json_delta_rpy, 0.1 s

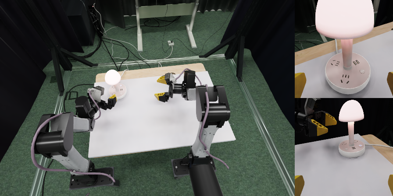R 404 -127 137, 27 96 -11, 96 -27 -4, 94. L 419 167 114, 85 -48 -24, -49 -87 0, 94. Camera -92 -31 850, 52 -4 -85, -11 -99 -3

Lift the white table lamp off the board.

{"right": {"rotation": {"roll": -0.1, "pitch": 0.1, "yaw": -0.1}}}
